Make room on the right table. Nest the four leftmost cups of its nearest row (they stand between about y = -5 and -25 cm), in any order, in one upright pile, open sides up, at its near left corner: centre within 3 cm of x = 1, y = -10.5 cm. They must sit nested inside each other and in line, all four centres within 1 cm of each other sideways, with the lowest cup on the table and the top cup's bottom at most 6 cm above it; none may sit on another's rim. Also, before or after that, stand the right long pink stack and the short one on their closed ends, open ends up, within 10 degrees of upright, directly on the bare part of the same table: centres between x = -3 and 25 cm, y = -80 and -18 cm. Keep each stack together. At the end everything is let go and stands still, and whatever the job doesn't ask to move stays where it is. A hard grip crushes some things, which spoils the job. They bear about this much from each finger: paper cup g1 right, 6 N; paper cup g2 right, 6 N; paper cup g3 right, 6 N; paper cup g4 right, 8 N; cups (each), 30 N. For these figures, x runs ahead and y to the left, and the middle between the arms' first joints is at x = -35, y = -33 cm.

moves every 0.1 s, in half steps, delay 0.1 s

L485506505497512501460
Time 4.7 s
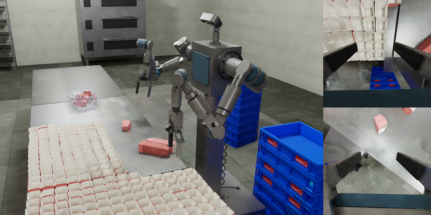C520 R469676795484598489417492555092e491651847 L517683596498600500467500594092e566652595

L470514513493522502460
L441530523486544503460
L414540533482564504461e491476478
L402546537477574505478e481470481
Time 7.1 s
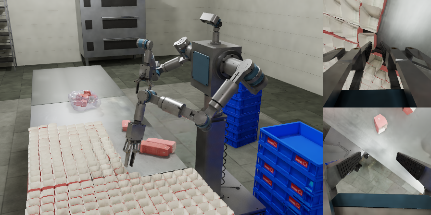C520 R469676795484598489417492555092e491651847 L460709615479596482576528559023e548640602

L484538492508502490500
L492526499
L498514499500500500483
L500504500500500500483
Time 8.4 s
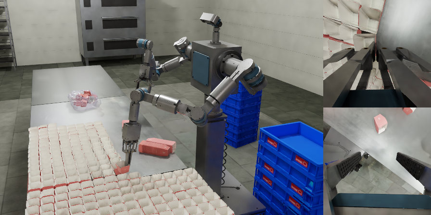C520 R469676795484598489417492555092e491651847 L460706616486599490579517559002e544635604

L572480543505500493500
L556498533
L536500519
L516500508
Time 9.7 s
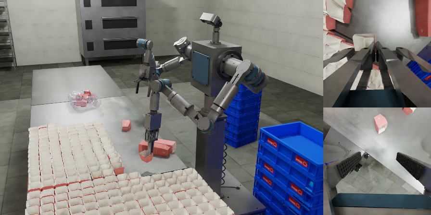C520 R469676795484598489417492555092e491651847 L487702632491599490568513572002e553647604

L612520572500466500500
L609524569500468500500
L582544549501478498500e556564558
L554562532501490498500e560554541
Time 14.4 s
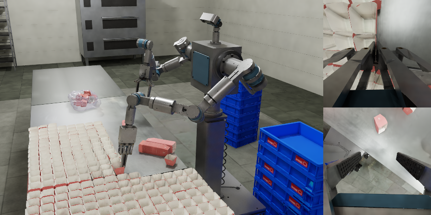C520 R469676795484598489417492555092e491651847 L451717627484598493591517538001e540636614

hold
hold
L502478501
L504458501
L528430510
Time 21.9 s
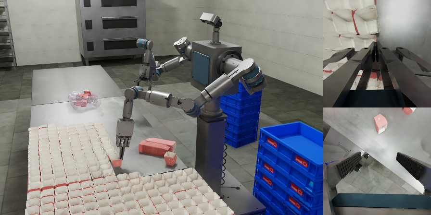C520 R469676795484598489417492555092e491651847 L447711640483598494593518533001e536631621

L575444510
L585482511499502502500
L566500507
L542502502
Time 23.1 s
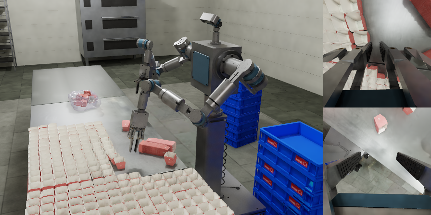C520 R469676795484598489417492555092e491651847 L461703642478597491591524534021e544642613

L459530502495496515500e509528527
L474520501495498509500e510524525
L489512502
hold
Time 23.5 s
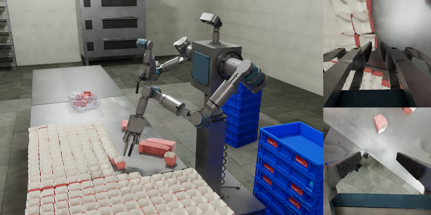C520 R469676795484598489417492555092e491651847 L454709642469594487588533535022e546646616

hold
hold
L497504497505502493500
L495508492508504484500
L489520490507502479500
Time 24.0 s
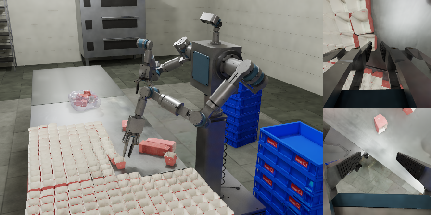C520 R469676795484598489417492555092e491651847 L454710642473596488589529534022e544644617

L486532491507502479500
L491530497507502488500
L492524499
L496514501500500500483
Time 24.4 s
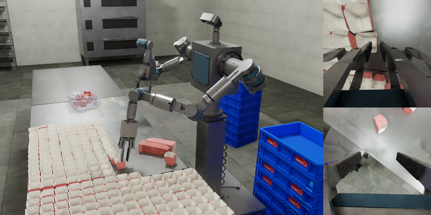C520 R469676795484598489417492555092e491651847 L451716640483598493592518534022e539637620

L500504500500500500483
L500500500500500500490
hold
L500500500500500500505
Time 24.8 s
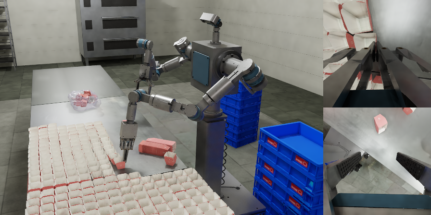C520 R469676795484598489417492555092e491651847 L451717640484598493592518534001e539637621

hold
L504478501
L504458501
L530430506e503488469
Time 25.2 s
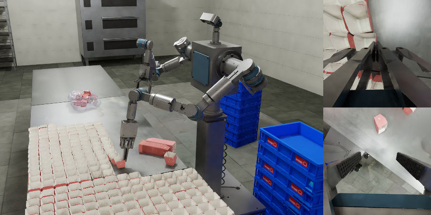C520 R469676795484598489417492555092e491651847 L451714641484598493592518534001e539637620

L556410510e510498459
L573442509
L583480511
L568500507498502499500
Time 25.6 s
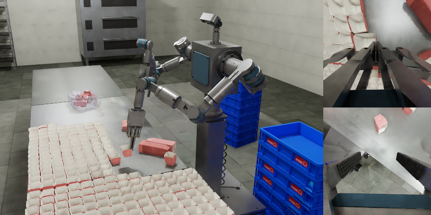C520 R469676795484598489417492555092e491651847 L463700643483598494592518534001e541638614

L541502504
L517500500
L504500499
Le505508504
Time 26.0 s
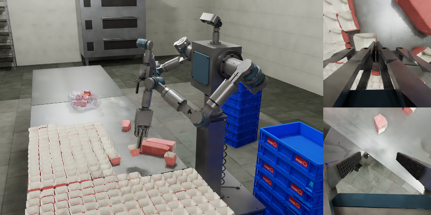C520 R469676795484598489417492555092e491651847 L471701644483598493593518533001e545643612

hold
hold
hold
hold
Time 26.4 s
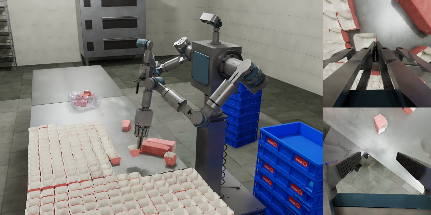C520 R469676795484598489417492555092e491651847 L471701644483598493592518534001e545643612

L520498503499484502500
L540496506499468502500
L580490514500440500500
L611484521500416500500
L627486526501420498500
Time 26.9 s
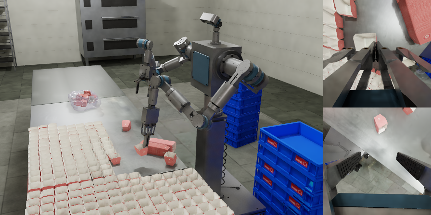C520 R469676795484598489417492555092e491651847 L483699645486598487574519565001e549650618

L633488527501426498500
L625500526500458500500
L616512525500486500500
L572538513e545536488
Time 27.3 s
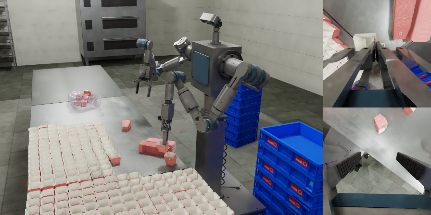C520 R469676795484598489417492555092e491651847 L510697651492598482541519589001e557661630

L530558505e539524469
L511550498
L504536499
L500518500500500500522
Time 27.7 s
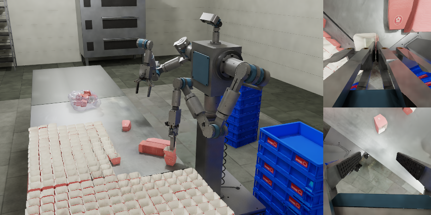C520 R469676795484598489417492555092e491651847 L517706652493598482540519590001e564667627

L500506500500500500522
L500500500500500500515
hold
hold
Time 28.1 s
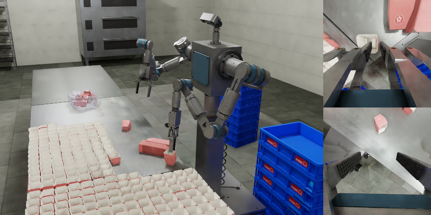C520 R469676795484598489417492555092e491651847 L516708652492598482540519590022e565667627

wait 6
L500482500
L500464500
L459464502499510502500
L420472503497522503500
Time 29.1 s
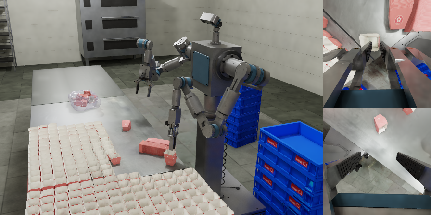C520 R469676795484598489417492555092e491651847 L515704652492598482541520589022e562665627

L390490503494528506500
L375506504493530508500
L372510503494530506500
L373510503494530506500
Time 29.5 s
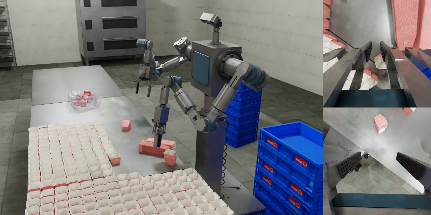C520 R469676795484598489417492555092e491651847 L492703653485597480559525577022e552656625

L373508505493530508500e461456509
L371508505493532508500e462458516
L377512505494526506500
L382514504496522505500
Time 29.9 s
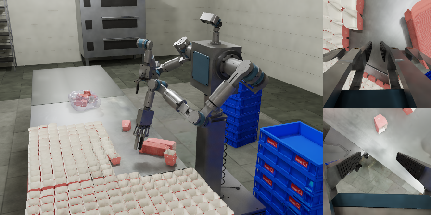C520 R469676795484598489417492555092e491651847 L465706653476595480574532560022e543646626

L401514505497514503500
L420510505499506502500
L447508504
L467504503
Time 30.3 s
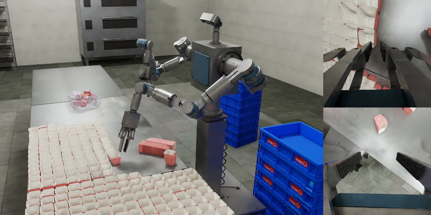C520 R469676795484598489417492555092e491651847 L446709654472594480578534552022e537637631

L485502501
L496500501
hold
hold
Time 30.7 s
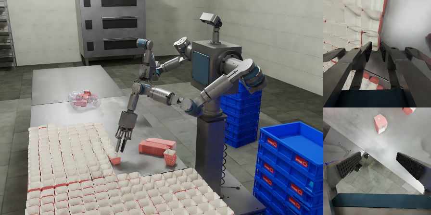C520 R469676795484598489417492555092e491651847 L443709654472594481578534552022e535633633

L500504500505504493500
L501510498507508486500
L497520497511508483500
L497532497514510479500
L496530499509506488500
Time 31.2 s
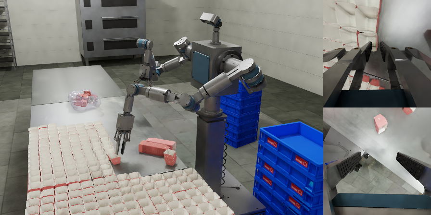C520 R469676795484598489417492555092e491651847 L443713653482598488585522549022e532628635

L493522502
L497514501500500500483
L500504500500500500483
L500500500500500500490
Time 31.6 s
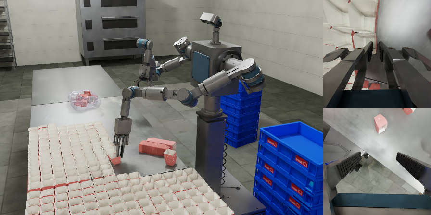C520 R469676795484598489417492555092e491651847 L443717653485598491586518548016e530623639

L500500500500500500505
hold
hold
L503480499
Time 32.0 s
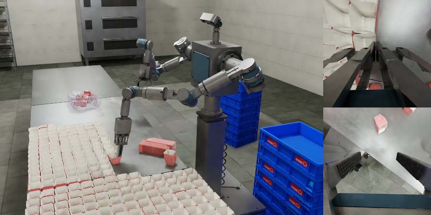C520 R469676795484598489417492555092e491651847 L443717653485598491586518548001e531623638

L504458501
L529430502
L556410499501500498500e512520432
L579448492501500496500e521534429
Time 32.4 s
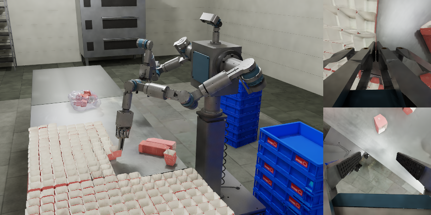C520 R469676795484598489417492555092e491651847 L447705655485598491586518548002e532626633

L587484493502500494500
L568500495
L540500495
L518500498
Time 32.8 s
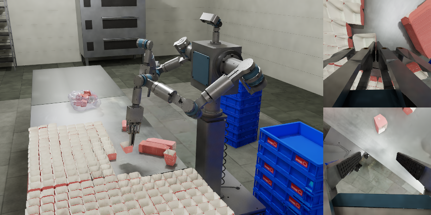C520 R469676795484598489417492555092e491651847 L460700654487599492586515548002e536632623

L506502500
hold
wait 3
L517496500500492500500
L535492498500484500500
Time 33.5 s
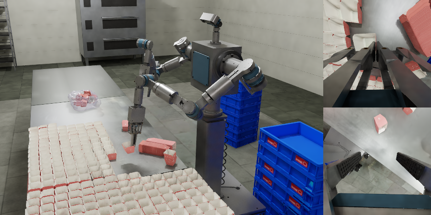C520 R469676795484598489417492555092e491651847 L463701654488599492586515548002e537634622

L573488497500468500500
L603480497500454500500
L620480496501450498500
L625478496501446498500
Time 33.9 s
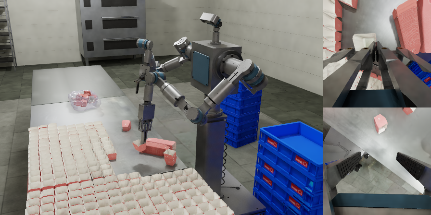C520 R469676795484598489417492555092e491651847 L480697654490599489569515571002e542643621

L629482495500454500500
L628488497500466500500
L615504499501484498500
L600518500
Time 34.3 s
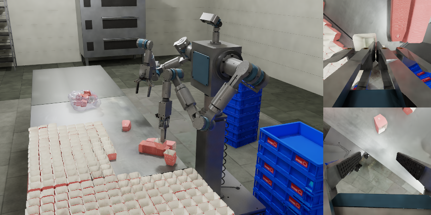C520 R469676795484598489417492555092e491651847 L507693652494599487544515589002e551655624

L558540499e542532477
L523556500e535522468
L507546498
L503532499
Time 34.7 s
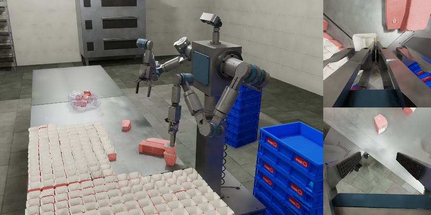C520 R469676795484598489417492555092e491651847 L517701653494599487544514589002e559662621

L500516500500498500522
L500504500500498500522
L500500500500500500515
hold
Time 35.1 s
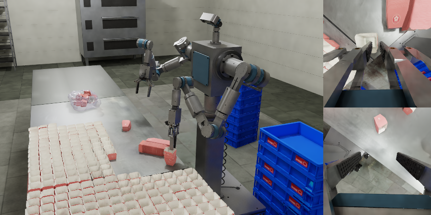C520 R469676795484598489417492555092e491651847 L517704652494599487543514589021e561663620

hold
hold
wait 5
R495504496497512497486 L501482498
R490506492493524495486 L499462497
